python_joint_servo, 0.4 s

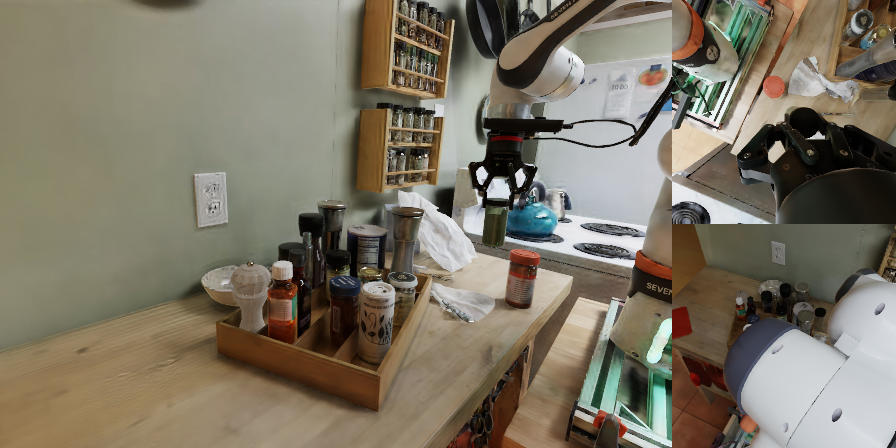R joints -9 -32 -8 -159 9 119 43, 305 -44 201, -10 24 -97, 90 44 1, 51. Camera 59 753 327, 66 -71 -24, -73 -69 3
arm.servo_j([-0.149, -0.563, -0.142, -2.777, 0.149, 2.072, 0.758])
arm.gripper.move(0.051)

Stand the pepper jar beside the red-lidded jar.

arm.servo_j([-0.214, -0.456, -0.241, -2.729, 0.064, 2.093, 0.595])
arm.gripper.move(0.011)
